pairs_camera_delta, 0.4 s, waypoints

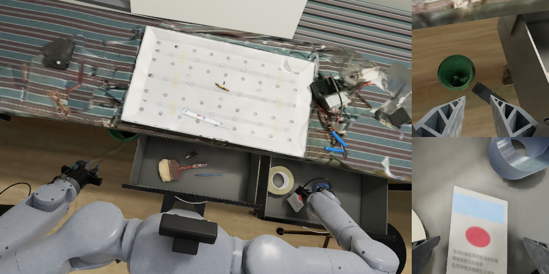R 460 286 1195, 10 14 99, 69 70 -17, 78. L -421 106 970, 12 -38 92, 94 33 2, 24. Camera 1015, 8 -18 -98

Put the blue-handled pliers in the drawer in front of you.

R: position x=+12 y=-40 z=-80 rotation rx=-0.8 ry=-3.9 rz=-21.3 grip=+1 | L: position x=+0 y=+0 z=+0 grip=+1
